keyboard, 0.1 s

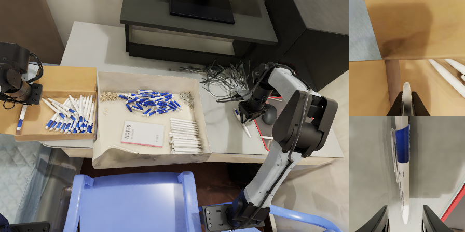R 423 680 384, 9 98 -20, 93 -1 36, 33. L -383 650 378, -24 91 32, 97 24 7, 8. Camera 715, 16 87 47, 98 -18 0

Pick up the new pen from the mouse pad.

R> f5 s1 L> f7 s1 x8
